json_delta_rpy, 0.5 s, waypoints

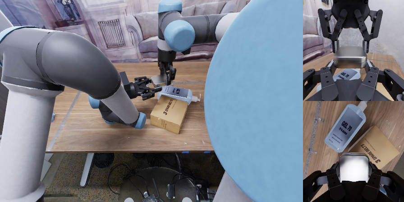R 550 -46 217, 0 1 -100, -94 -34 0, 60. L 535 -5 194, 33 -94 -1, -94 -33 0, 60. Camera 23 14 633, 68 1 -73, -1 -100 -2

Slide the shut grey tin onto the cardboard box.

{"right": {"position": {"x": -0.9, "y": 0.2, "z": -0.6}, "rotation": {"roll": -0.6, "pitch": -0.2, "yaw": 0.2}, "grip": 0.23}, "left": {"position": {"x": 0.0, "y": 0.0, "z": -0.1}, "rotation": {"roll": -0.6, "pitch": -0.1, "yaw": 0.6}, "grip": 0.99}}
